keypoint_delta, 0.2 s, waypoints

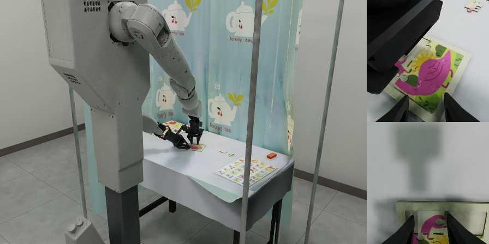R 72 868 2000, 3 99 15, 94 2 -33, 36. L 26 866 1946, 80 57 18, 22 1 -98, 39. Base. Head 0 51. Camera 883, 0 34 94, 100 0 0

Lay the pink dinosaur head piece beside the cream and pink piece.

R499508494505500496496500499 L493509497497505493495506502 B500500500 E500500
